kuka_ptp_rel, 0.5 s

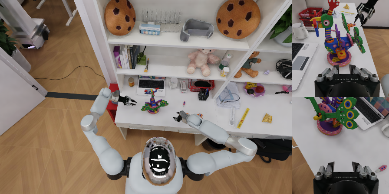R joints -6 20 -57 115 57 -39 2, 478 -212 115, 51 30 -81, 73 -64 23, 49. L joints 0 -48 56 -45 -50 -12 75, 585 153 141, -1 -83 -55, -100 1 1, 28. Camera -86 42 1442, 49 1 -87, 0 -100 -1

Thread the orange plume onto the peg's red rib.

R: PTP_REL {A1 12.80, A2 1.39, A3 -8.63, A4 -12.52, A5 -12.92, A6 0.27, A7 -26.75}
R: GRIP(49.4)
L: GRIP(28.1)
